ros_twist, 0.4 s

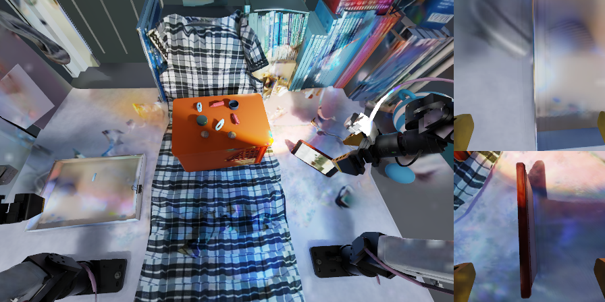R 276 -366 103, 31 47 -83, 72 -69 -12, 94. L 164 510 72, 24 -1 -97, 3 -100 2, 94. Camera 48 -1 561, 47 -5 -88, -5 -100 3

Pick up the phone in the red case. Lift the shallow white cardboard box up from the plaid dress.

right_twist: {linear: {x: 0.000, y: 0.001, z: 0.000}, angular: {x: 0.01, y: 0.00, z: 0.00}}
right_gripper: {position: 0.094}
left_twist: {linear: {x: -0.001, y: 0.000, z: 0.001}, angular: {x: 0.00, y: 0.00, z: 0.00}}
left_gripper: {position: 0.094}
